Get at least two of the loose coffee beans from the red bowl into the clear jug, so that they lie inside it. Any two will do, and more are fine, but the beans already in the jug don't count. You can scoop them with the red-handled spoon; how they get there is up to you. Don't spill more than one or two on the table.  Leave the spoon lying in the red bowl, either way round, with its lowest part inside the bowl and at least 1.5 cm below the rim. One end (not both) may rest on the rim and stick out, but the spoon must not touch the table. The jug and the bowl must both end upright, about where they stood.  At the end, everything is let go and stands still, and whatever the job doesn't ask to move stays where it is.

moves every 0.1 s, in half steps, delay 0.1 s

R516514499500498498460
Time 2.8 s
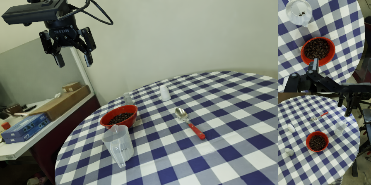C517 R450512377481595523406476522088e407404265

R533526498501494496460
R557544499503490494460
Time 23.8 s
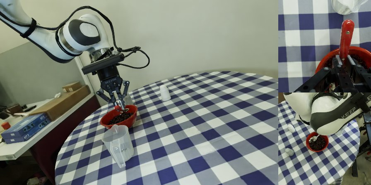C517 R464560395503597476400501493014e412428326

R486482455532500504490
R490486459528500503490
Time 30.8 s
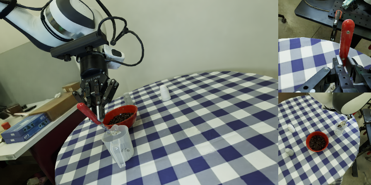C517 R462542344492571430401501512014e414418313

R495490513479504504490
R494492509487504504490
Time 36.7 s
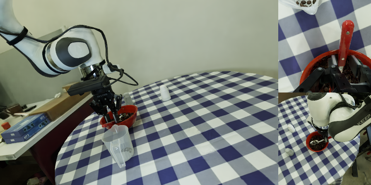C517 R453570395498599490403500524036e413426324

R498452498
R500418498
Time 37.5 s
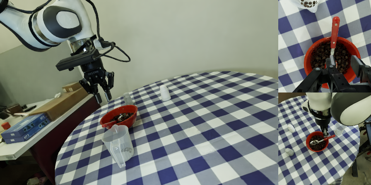C517 R453548397495600494403497523036e412416312

R506502481489502494500
R507506485489504494500
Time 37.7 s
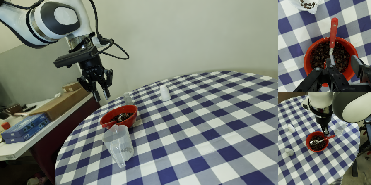C517 R452547396495600494403496523036e412416310

R508502489491504494500
R507502493493502495500
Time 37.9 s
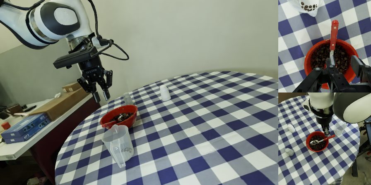C517 R452547395496600492403498524036e412416310

R507502497495502495500
R506502501
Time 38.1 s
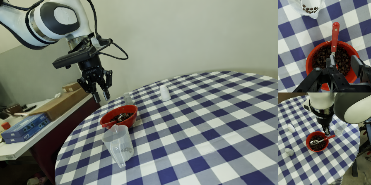C517 R453547395497600491403499524036e412416310

R504502503
R503502505
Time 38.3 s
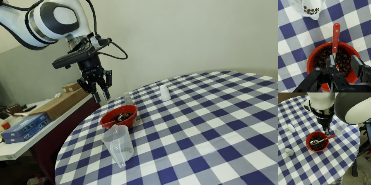C517 R453547394498600490403500524036e411416311

R503500507
R503500507
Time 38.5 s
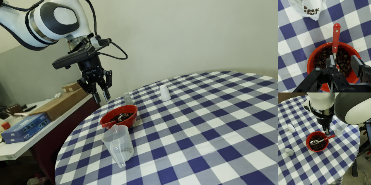C517 R453547394498599490403501525036e411416311

R501500504
hold
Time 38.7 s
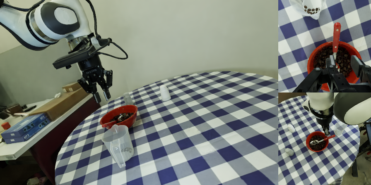C517 R453547395498599490403501524036e411416311

hold
hold
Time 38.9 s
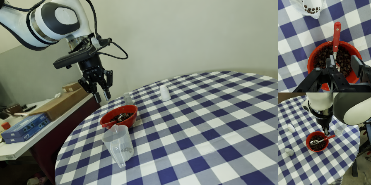C517 R453547395498599490403501524036e411416311

hold
hold
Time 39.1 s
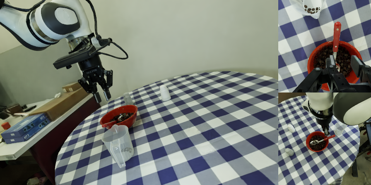C517 R453547395498599490403501524036e411416311

hold
hold
